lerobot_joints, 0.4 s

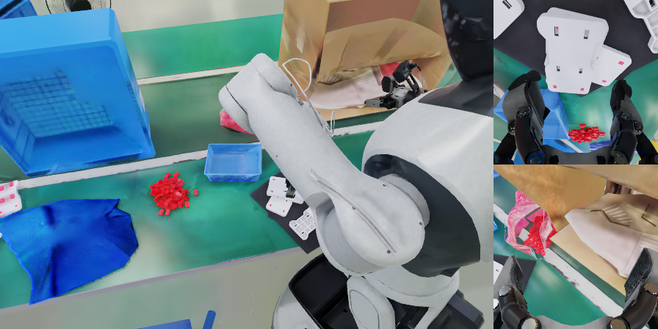R joints -119 -81 123 -126 -60 -34 22, 358 -348 215, 94 24 -24, 25 -97 -1, 120. L joints -23 -91 50 -102 29 -20 -34, 313 46 78, 10 3 -99, -73 68 -5, 76. Camera -57 514 976, 46 -37 -81, -62 -79 0
{"right_j1.pos": -118.9, "right_j2.pos": -81.1, "right_j3.pos": 123.2, "right_j4.pos": -126.2, "right_j5.pos": -60.3, "right_j6.pos": -34.3, "right_j7.pos": 21.9, "right_grip.pos": 100, "left_j1.pos": -22.8, "left_j2.pos": -91.4, "left_j3.pos": 50.4, "left_j4.pos": -101.9, "left_j5.pos": 29.0, "left_j6.pos": -20.2, "left_j7.pos": -34.5, "left_grip.pos": 64}

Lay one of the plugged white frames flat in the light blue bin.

{"right_j1.pos": -118.9, "right_j2.pos": -81.1, "right_j3.pos": 123.2, "right_j4.pos": -126.2, "right_j5.pos": -60.3, "right_j6.pos": -34.3, "right_j7.pos": 21.9, "right_grip.pos": 100, "left_j1.pos": -23.7, "left_j2.pos": -91.4, "left_j3.pos": 51.4, "left_j4.pos": -100.5, "left_j5.pos": 34.3, "left_j6.pos": -23.3, "left_j7.pos": -30.9, "left_grip.pos": 65}
